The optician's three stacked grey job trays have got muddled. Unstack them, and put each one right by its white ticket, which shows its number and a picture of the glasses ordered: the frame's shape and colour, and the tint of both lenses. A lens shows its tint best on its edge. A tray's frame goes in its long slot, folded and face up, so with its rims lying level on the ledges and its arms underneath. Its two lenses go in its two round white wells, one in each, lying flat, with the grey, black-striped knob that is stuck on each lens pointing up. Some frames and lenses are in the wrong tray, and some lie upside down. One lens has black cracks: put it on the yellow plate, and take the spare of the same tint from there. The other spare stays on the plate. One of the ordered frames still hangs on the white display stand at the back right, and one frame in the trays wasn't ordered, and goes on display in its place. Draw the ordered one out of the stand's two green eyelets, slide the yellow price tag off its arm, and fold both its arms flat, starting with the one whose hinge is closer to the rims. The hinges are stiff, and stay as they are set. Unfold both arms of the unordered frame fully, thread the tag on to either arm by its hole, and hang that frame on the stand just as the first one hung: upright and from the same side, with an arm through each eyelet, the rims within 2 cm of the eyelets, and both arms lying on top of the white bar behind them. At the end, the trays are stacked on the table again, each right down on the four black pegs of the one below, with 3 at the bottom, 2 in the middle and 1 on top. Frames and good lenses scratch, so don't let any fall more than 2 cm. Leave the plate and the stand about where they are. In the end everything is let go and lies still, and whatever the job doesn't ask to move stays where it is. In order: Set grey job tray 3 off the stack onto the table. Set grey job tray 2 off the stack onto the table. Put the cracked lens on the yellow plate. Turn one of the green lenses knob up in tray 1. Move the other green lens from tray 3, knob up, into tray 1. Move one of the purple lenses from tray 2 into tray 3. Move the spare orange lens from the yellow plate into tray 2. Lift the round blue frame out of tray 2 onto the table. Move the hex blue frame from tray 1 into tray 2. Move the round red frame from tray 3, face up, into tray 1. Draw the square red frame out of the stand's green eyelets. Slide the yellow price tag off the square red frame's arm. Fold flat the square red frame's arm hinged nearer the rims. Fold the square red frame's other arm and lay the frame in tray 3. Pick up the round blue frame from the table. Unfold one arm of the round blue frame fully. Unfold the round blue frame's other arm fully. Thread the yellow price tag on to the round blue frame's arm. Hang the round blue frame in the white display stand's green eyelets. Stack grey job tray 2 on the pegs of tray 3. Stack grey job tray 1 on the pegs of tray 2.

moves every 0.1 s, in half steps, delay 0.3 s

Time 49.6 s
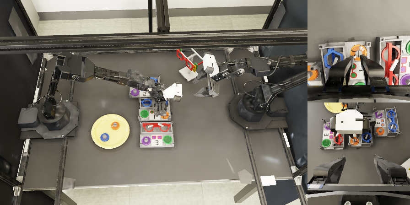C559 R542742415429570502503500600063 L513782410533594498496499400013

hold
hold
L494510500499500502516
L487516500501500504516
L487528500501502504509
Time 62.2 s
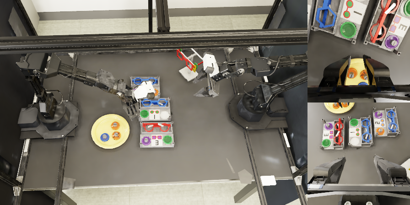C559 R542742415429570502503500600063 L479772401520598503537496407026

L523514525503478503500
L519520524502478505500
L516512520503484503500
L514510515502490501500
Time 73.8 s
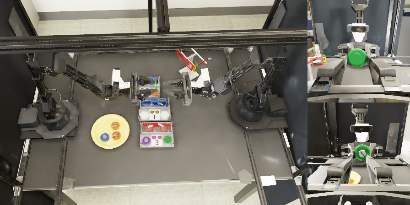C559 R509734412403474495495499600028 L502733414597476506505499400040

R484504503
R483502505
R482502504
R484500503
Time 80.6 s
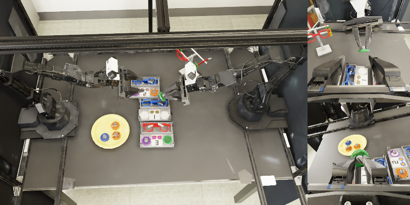C559 R509748410406534493500520598015 L488732413595530509510501400051

R494546498500510458490 L479506493496500543500
R495546496502510458490 L482512492495500545500
R496546499504510459490 L482512492494500547500
R494544498506512460490 L482510492495500545500
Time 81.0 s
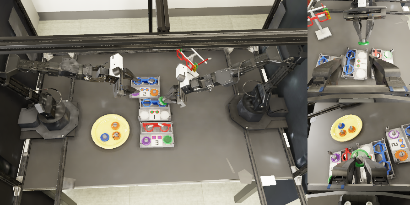C559 R509756409419558496511521597015 L483733412584553509510501401051

R494546498508514460490 L481506493496500543500
R495546496508514460490 L481506493496500543500
R495544496508512465490 L484504492494502540500
R494538498508510471490 L486502491496502535500
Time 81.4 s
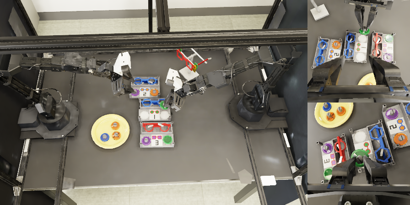C559 R510765409436577503523516596015 L479735412566575508511500401051

R494532500506508477490 L489502496496502528500
R491516501505506487490 L495500496499500516500
R492512499502504494490 L497498497500500511500
R492512499501502496490 L498498495499502508500
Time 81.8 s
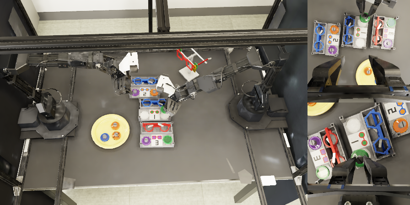C559 R511773408455589510532505595015 L476737411546588505511500401051

R490512499 L499498497499500510500
R490514499501502498490 L499498496499500510500
R490512499503502499490 L499498497499500508500
R490512499503502497490 L497498497499500508500
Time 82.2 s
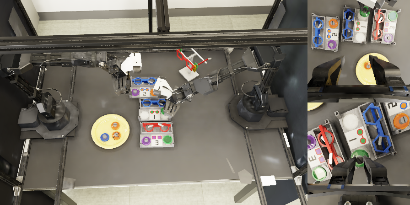C559 R511777408460591512534502594015 L475737411539592504511500401051

R490506499
R490502499 L503496497
R489498500 L503498497
R489496500 L503496497
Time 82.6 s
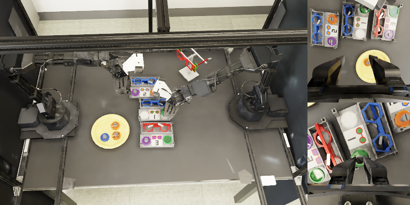C559 R511779408463592514535500594015 L474738411534594504511500401051

R490496499 L503498499
R490498499
R494498500 L501500496
L501500496
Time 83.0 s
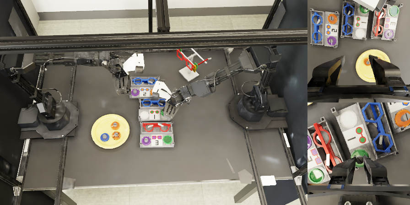C559 R511780408463592514535500594015 L474737411533594503511500401051

hold
hold
hold
hold
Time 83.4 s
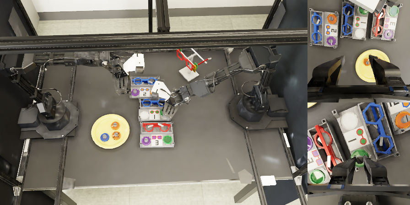C559 R510779408463592514535500594015 L474737411533594503511500401051

R507514505
R514528509501502496490
R516540510504502495490
R515542512504502495490
R514534509
R513528506
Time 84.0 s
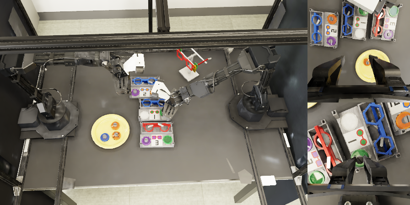C559 R510781408462591515535500594015 L474737411533594503511500401051

R511526504
R511522504
R513520506
R516520503
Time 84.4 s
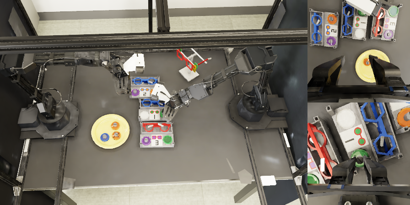C559 R510785409463592516536498593015 L474737411533594503511500401051

R516516503
R516514503
R509510503500500500490
R502504501
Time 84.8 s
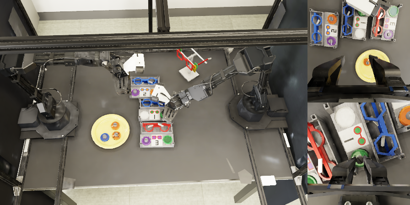C559 R511787409463591516536498593015 L474737411533594503511500401051

hold
R504504501
R504502501
R504502501
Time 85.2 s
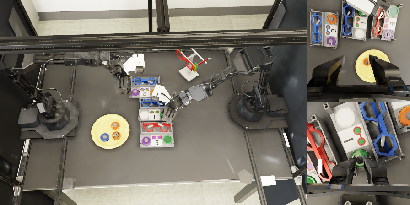C559 R510787409462591516536499593015 L474737411533594503511500401051

R504502501
R504502501
R504504501
R504502501
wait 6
R501502503500500500514
R501502503500500500514
R501502498500500500511
hold
hold
hold
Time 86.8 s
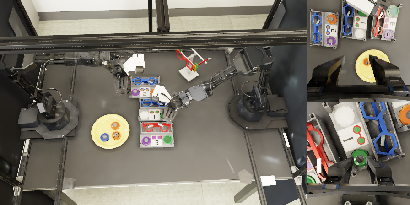C559 R511788409463591516536499593027 L474737411533594503511500401051

hold
R494474500499500504500
R488446498500500506500
R488420487498502506500
R488406473494506504500
R496428446490512499500
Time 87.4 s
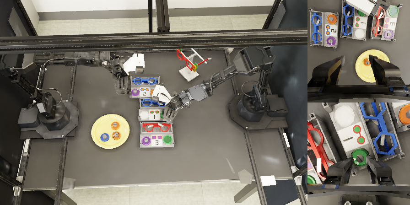C559 R511787409463591516536499593028 L474737411533594503511500401051

R500450422487516495500
R502468420487514494500
R501480418490516492500
R501490418489520488500
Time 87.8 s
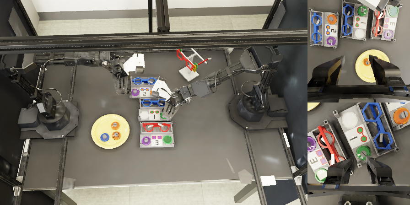C559 R511776405465592515542501591028 L474737411533594503511500401051

R502494414490518486500
R500504420492516487500
R501512430494516487500
R499512442495512490500
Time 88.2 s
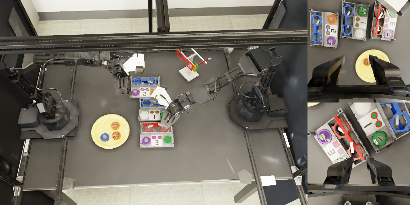C559 R513774391473596512552504585028 L474737411533594503511500401051

R498508451496510492500
R495504465497508497500
R495504473
R492508480498502499500
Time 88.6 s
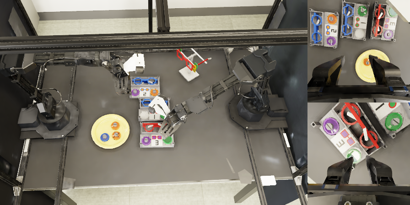C559 R514777381483598511560502580028 L474737411533594503511500401051

R493510483
R493508485
R493506483499502502500
R494506481
